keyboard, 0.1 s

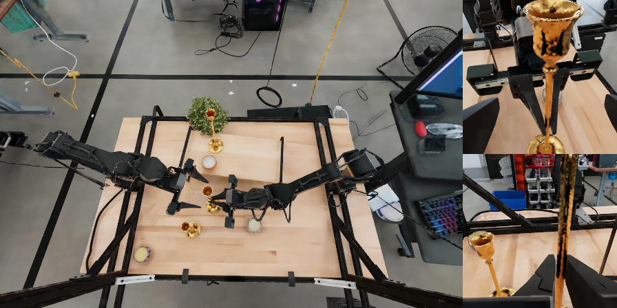R -73 735 152, -97 24 8, 8 0 100, 6. L -100 660 158, 88 42 -23, -25 0 -97, 79. Camera 928, 0 91 42, 100 0 0

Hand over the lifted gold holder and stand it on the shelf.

R> x6 L> a1 s1
